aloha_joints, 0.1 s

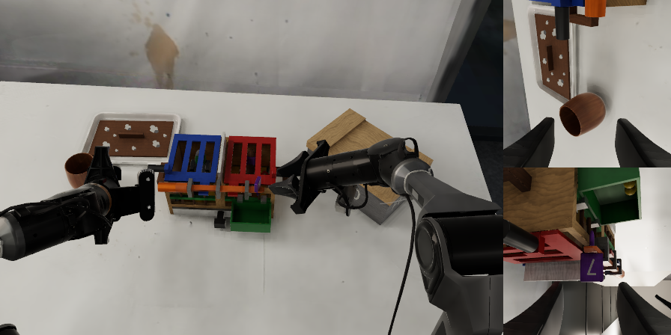R joints 1 101 -61 69 53 70, 359 -85 165, 23 77 -60, -96 29 0, 38. L joints -40 71 -40 52 44 14, 300 226 183, 69 18 -70, -71 -2 -71, 44. Camera -152 -69 821, 63 5 -77, 8 -100 0
[-0.705, 1.232, -0.689, 0.907, 0.770, 0.242, 0.44, 0.014, 1.759, -1.072, 1.212, 0.920, 1.216, 0.38]

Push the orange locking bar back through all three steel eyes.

done
